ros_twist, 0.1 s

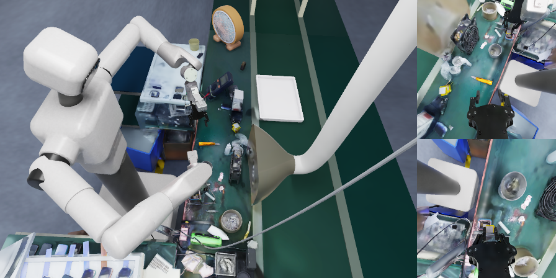R 406 -100 47, -4 17 -98, 96 26 0, 23. L 385 215 125, 22 -45 -87, -90 -44 0, 57. Camera 488 -525 1099, -5 56 -83, 100 8 0

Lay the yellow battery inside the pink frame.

right_twist: {linear: {x: -0.033, y: -0.044, z: 0.001}, angular: {x: -0.03, y: 0.00, z: -0.27}}
right_gripper: {position: 0.012}
left_twist: {linear: {x: 0.000, y: 0.000, z: 0.000}, angular: {x: 0.00, y: 0.00, z: 0.00}}
left_gripper: {position: 0.057}
